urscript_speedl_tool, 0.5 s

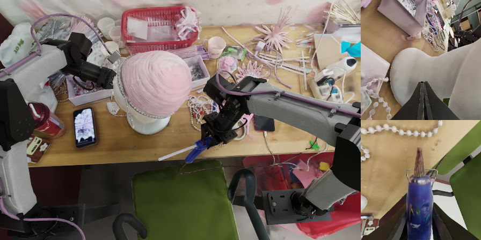R 98 649 159, -37 84 -39, 58 -12 -81, 26. L -180 629 357, 88 45 -15, 30 -77 -56, 0. Camera 727, 2 94 34, 100 -2 0

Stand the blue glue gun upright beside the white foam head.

speedl(in_tool([0.000, 0.001, -0.001, 0.00, 0.01, 0.00]), a=5) # right
rq_move(227) # right
speedl(in_tool([0.000, 0.000, 0.000, 0.00, 0.00, 0.00]), a=5) # left
rq_move(255) # left
